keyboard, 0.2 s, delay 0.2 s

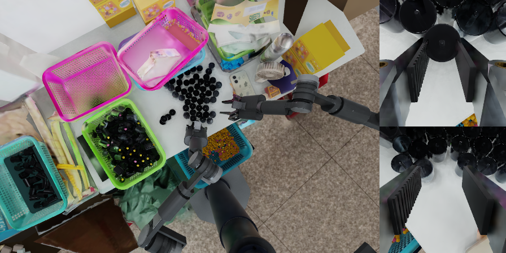R 145 863 114, -53 84 11, 20 0 98, 39. L 28 944 42, 4 93 36, 99 0 -12, 25. Camera 975, 0 100 4, 100 0 0

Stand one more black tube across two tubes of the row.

L> d1 r12 x3
